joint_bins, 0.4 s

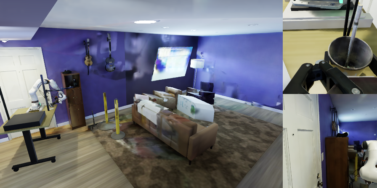R joints -88 39 -3 -118 3 94 -1, 284 -5 -192, -90 3 -44, 4 100 0, 67. Camera 1018 -3515 1035, 35 89 -31, 93 -36 0

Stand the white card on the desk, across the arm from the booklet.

129 129 128 130 128 127 128 254
